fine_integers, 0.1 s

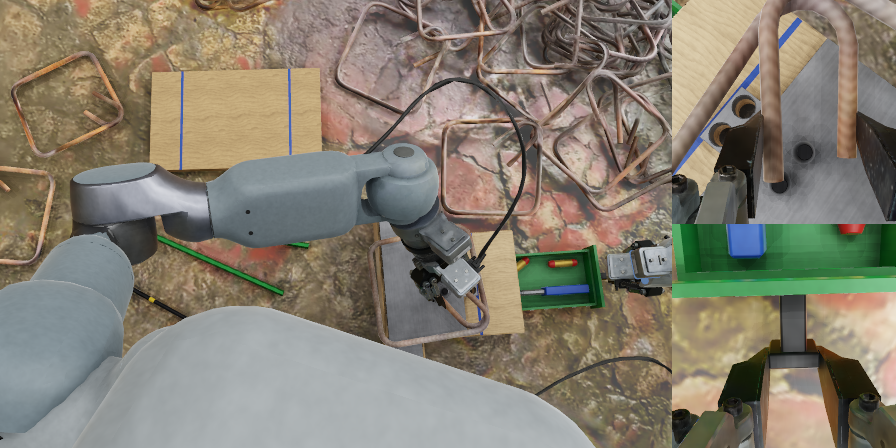R 378 -422 41, -3 9 -100, 92 38 0, 24. L 239 -140 138, -29 -48 -82, -86 51 1, 44. Camera 108 20 1174, 18 6 -98, 31 -95 0
37777,-42246,4070,-16993,-25496,-805,2399,23932,-14041,13812,12863,-22454,3875,4406

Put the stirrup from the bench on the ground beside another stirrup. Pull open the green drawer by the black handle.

39198,-45821,3971,-17187,-25450,-722,0,24202,-14514,14509,12764,-22411,4027,0
